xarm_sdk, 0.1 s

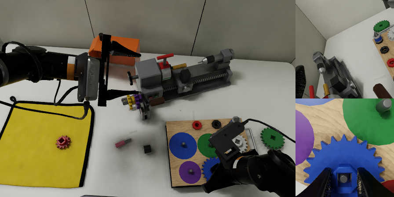R 164 -237 78, 23 15 -96, 58 -81 1, 24. L 326 -2 277, 12 -96 -24, -88 1 -48, 82. Camera 6 -54 708, 51 3 -86, 6 -100 0
right.set_servo_cartesian([163.9, -237.3, 77.8, 179.2, -15.6, 35.9])
right.set_gripper_position(207)
left.set_servo_cartesian([325.6, -2.4, 276.7, -116.7, -57.4, -149.8])
left.set_gripper_position(694)

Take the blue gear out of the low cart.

right.set_servo_cartesian([164.9, -237.3, 94.7, 179.5, -15.2, 35.8])
right.set_gripper_position(0)
left.set_servo_cartesian([325.8, -2.3, 276.9, -116.6, -57.5, -149.7])
